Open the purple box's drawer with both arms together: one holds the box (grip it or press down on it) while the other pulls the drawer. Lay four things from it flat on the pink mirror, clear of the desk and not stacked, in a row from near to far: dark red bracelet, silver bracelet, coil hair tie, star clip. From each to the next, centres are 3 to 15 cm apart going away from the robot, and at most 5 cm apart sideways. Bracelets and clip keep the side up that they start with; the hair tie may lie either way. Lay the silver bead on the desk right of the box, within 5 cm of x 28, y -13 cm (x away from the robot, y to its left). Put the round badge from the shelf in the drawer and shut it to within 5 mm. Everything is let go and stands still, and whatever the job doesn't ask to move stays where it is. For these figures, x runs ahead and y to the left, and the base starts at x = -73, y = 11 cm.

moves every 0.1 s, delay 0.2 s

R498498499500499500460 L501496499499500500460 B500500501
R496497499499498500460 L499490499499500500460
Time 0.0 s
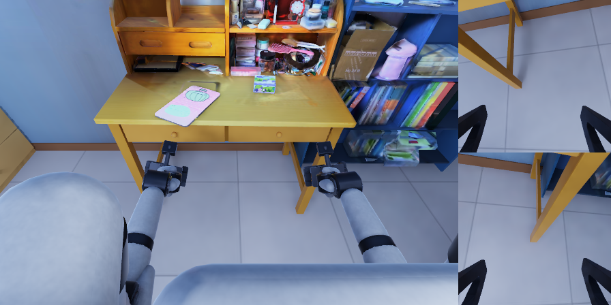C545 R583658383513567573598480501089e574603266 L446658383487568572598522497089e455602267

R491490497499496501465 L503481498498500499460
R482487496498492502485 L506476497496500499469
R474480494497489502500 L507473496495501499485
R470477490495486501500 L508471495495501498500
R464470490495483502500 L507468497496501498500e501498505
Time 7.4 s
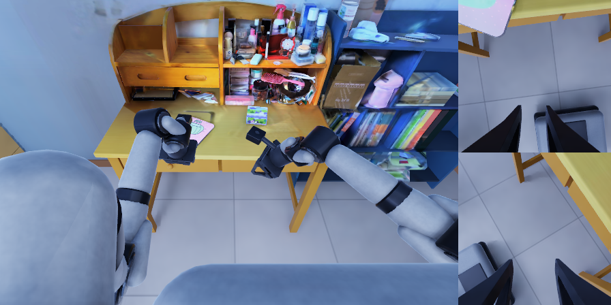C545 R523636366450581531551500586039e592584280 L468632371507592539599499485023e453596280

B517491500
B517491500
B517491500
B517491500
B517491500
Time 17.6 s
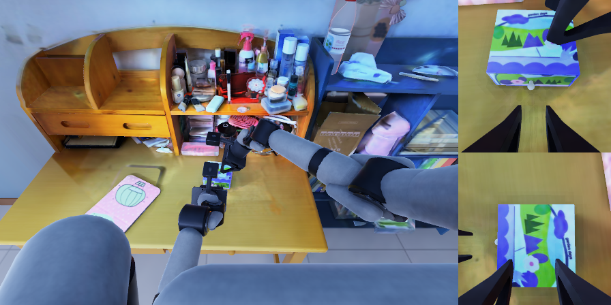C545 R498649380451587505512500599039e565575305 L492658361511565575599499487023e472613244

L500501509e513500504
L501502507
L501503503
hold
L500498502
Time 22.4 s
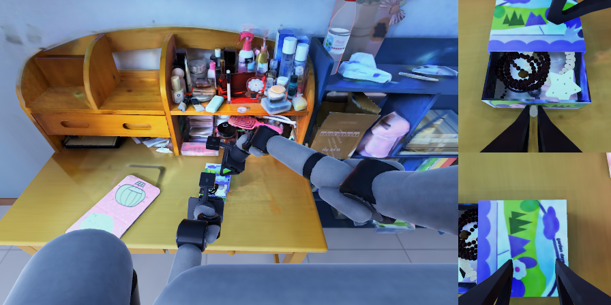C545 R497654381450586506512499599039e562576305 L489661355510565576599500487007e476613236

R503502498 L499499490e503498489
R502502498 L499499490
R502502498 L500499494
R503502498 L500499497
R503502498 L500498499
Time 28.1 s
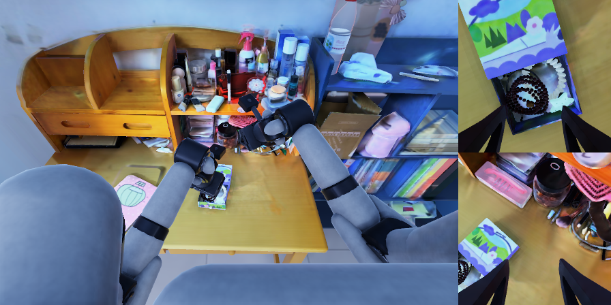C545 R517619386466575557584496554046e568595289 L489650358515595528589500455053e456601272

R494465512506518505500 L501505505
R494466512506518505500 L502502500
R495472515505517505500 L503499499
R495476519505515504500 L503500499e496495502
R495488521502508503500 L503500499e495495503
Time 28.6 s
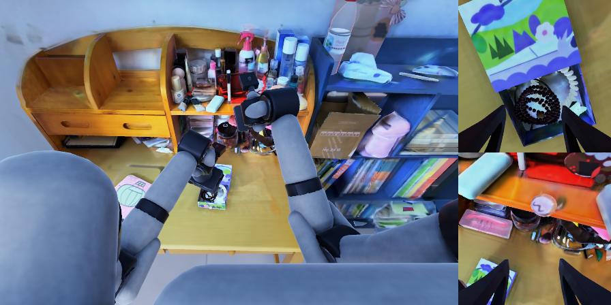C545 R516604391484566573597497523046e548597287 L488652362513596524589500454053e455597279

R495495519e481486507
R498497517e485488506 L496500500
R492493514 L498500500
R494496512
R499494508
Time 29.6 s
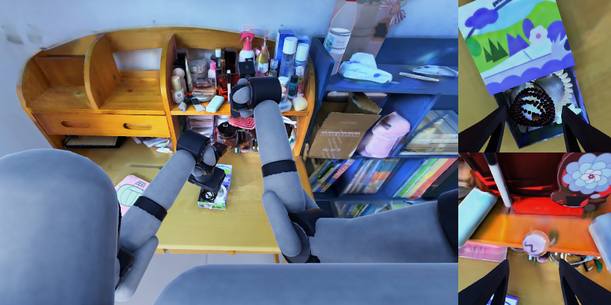C545 R515603403491565575599499512046e536590292 L489652362514596524588499453053e454596280

R497493506e493495501 L497499500
R496493503 L498499501
R497497501
R498498501
R498496502
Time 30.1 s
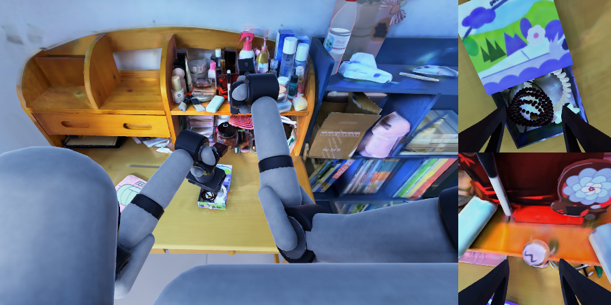C545 R515602405491564576599499513046e534588293 L490652361514596523588498453053e453595281

R498496502
R498496501
R498496501
R498495501
R499495501
R499495501
R498495501
R498496501
R499496501
R499495501
R498495501
R498495501
R499495501
R498495501
R498495501
R499496501
R498496501
R498495501
R498495501
R498495501
R499496501 L499504501
R499496501 L500509501
R499495501 L500512500
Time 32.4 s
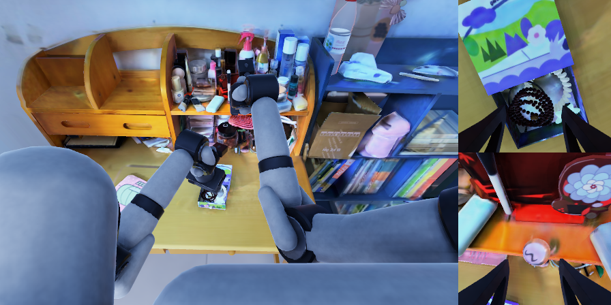C545 R514603405491565576599499513046e534588293 L490652362514596524588498453053e453595281

R499496501 L501513500
R499496501 L501512501
R499495501 L502510501e498494505
R499496501 L502504501e498494504
R499496501
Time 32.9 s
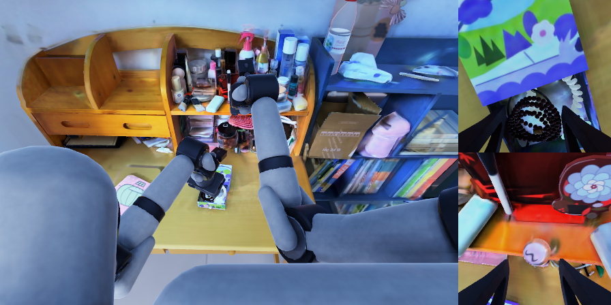C545 R514603405491565576599499513046e534588293 L489658362514596524588499453053e453595281

R499496501
R499496501
R499496501 L499499500500500500495
R499496501 L499499500500500500495
R499497501 L499499500500500500492
R499498501 L499499500500500500492
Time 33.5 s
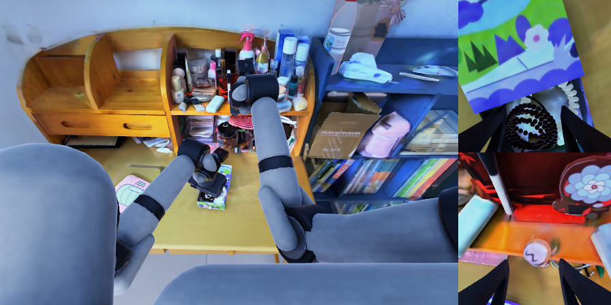C545 R514603405491564576599499513046e534588293 L490659363514596523588499453050e453594282

R500498500 L500499500500500500492
L500499500500500500492
L500499500500500500495
L500499500500500500495
L500499500500500500506
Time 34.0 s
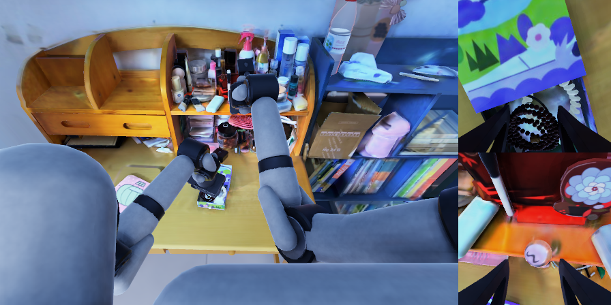C545 R514602405490564576599499513046e534588293 L490659363514596523588499453045e453594282

hold
hold
hold
L501495500
L502491500501501500500
L502484500501504499500
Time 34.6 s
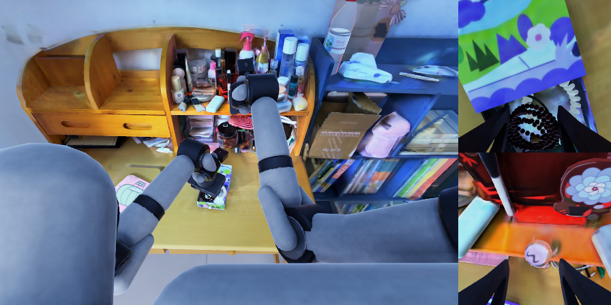C545 R514602405490564576599499513046e534588293 L490659363514596524588499453045e452593282

L503478499502506498500
L502479499502506498500
L502483497501505499500
L502491496499503499500e491490503
L502496498e495492503
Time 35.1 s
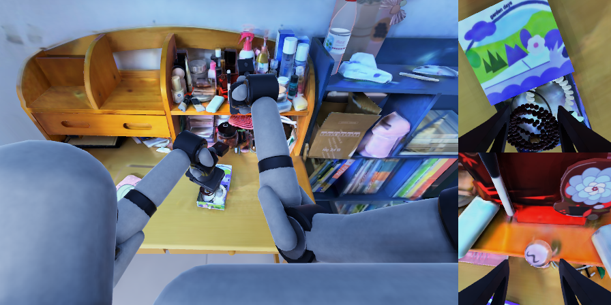C545 R514602405490564576599499513046e534588293 L490652363516595527585501447045e449591282

L500498500
hold
hold
hold
L498499498
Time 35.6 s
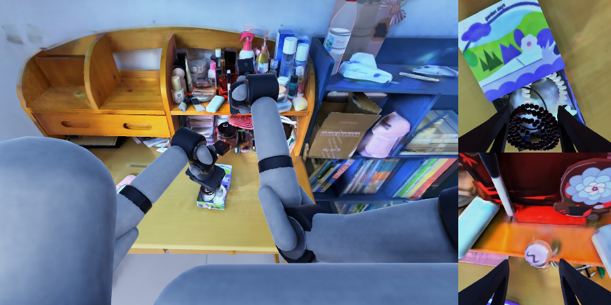C545 R514602405490564576599499513046e534588293 L491650363518595525584499445045e446589283

L495499497500499500500
L486499494500496500500
L479499490500495500500
L471501484499494501500
L468503481498493501500
L471503483498493501500
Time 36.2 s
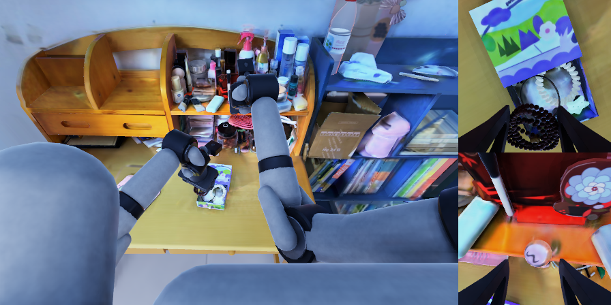C545 R514602405490564576599499513046e534588293 L484649361516595527587500450045e444590279

L472502483499493501500
L471501482499493500500e487502479
L468502480498493500500e487500478
L477502486499495501500
L480501487499495500500
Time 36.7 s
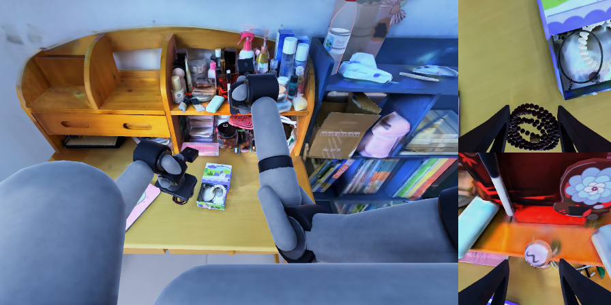C545 R514602405490564576599499513046e534588293 L468650354511595528593501462045e438593269

L476501484499494500500
L467501482499493501500
L479502485498496500500
L480502485498495500500
L476500484499494499500
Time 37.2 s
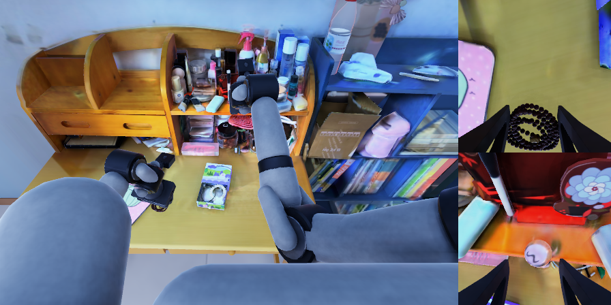C545 R514602405490564576599499513046e534588293 L453650348506595529596503473045e435594260

L468501482499493500500
L482503485498496500500
L483502486498496499500
L477500485499494499500
L467500483499492501500
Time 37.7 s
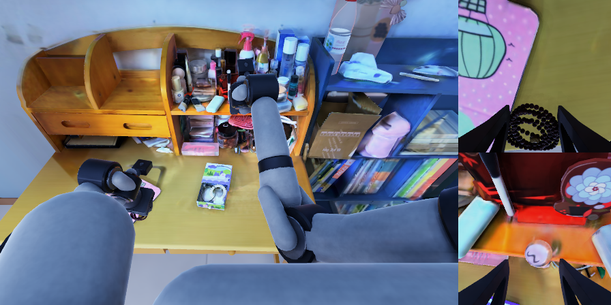C545 R514602405490564576599499513046e534588293 L440651342502596529599503483045e432594252

L483502487499496499500
L483502487499496499500
L475501485499494499500
L468501484499492500500
L482503488499495499500
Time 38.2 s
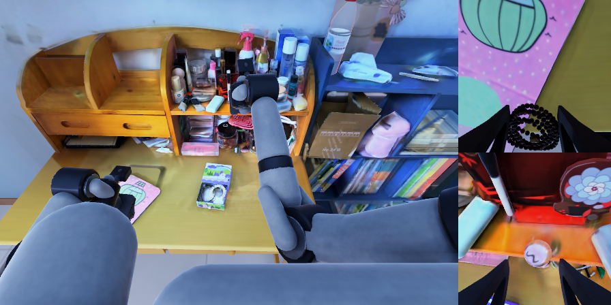C545 R514602405490564576599499513046e534588293 L426650335497596528600504494045e431593246

L483506488499495499500
L477508487500494499500
L480507489500495500500e494493492
L489514492e493491495
L489520493
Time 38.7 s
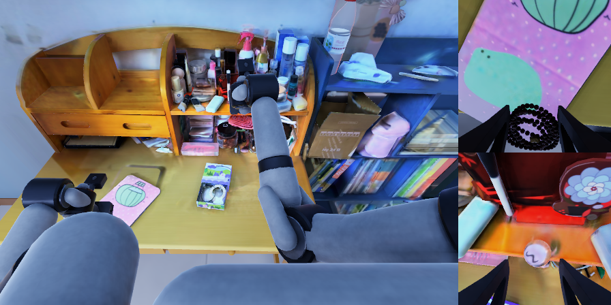C545 R514602405490564576599499513046e534588293 L414652330494596528600505505045e430592242

L490523491
L493519493
L498509498499500499514
L498503498499500500513
L500500499500500500508
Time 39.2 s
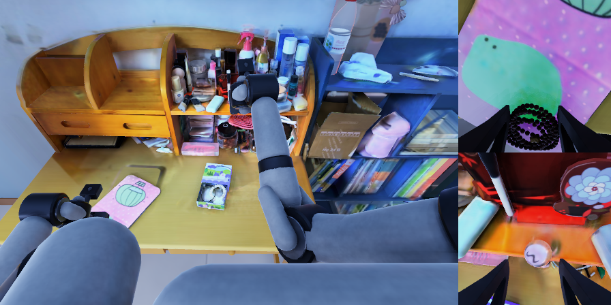C545 R514602405490564576599499513046e534588293 L409661327494596528600504506047e428590240

hold
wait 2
L501493500
L501486500
L506474502500501499495
L512469503499501499495
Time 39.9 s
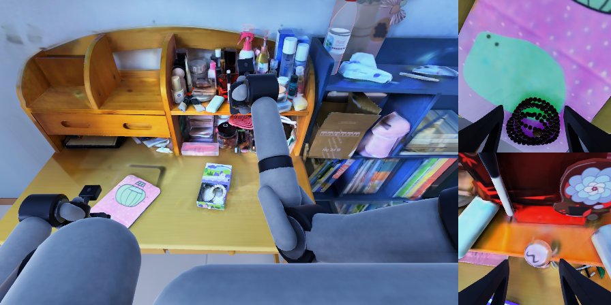C545 R514602405490564576599499513046e534588293 L408660327493596528600505506057e428590240

L523478508500501499492
L532489513501502498492
L539494515501503497492
L524495509501501498492
L523495511501501499492
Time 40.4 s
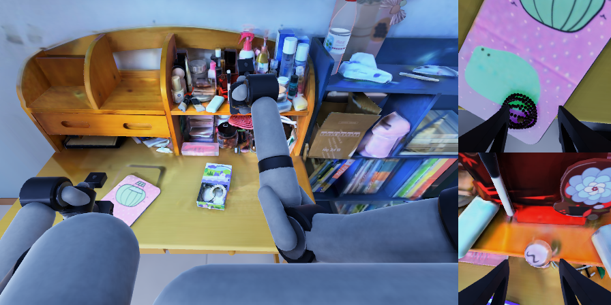C545 R514602405490564576599499513046e534588293 L417650330494596527600505504044e430592242

L529497512500501499492
L538496517501503498492
L523495512502501499492
L522495511501501500492
L528496512500502500492
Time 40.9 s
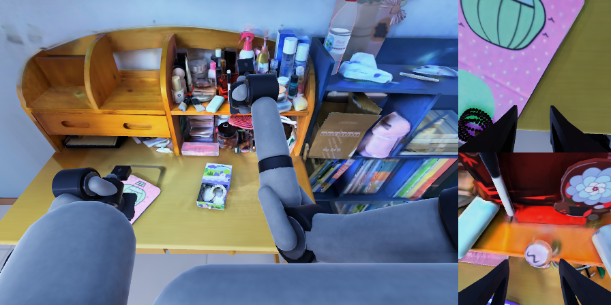C545 R514602405490564576599499513046e534588293 L432650336498596528600502501029e437598248

L537496517501503499492
L522495512502501500493e517508511
L523495511
L529496512500501499500
L538497515500503498500
